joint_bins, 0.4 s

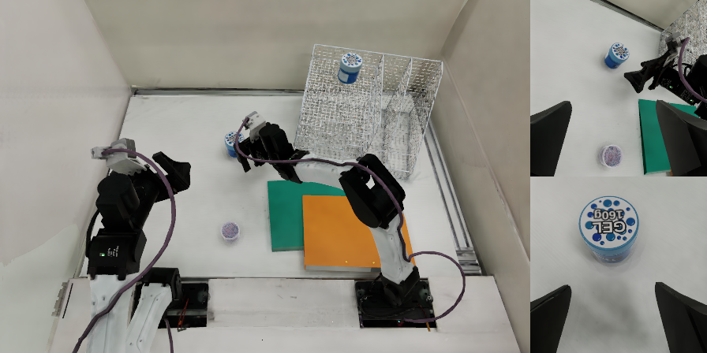R joints 42 123 83 14 1 1, 439 95 82, 67 60 -45, 66 -75 -1, 87. L joints -2 31 50 -34 5 -28, 232 269 299, 96 -12 -25, 2 -88 48, 88. Camera -170 42 953, 51 0 -86, -1 -100 -1

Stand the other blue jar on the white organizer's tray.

128 128 128 128 128 128 254 128 128 128 128 128 128 255
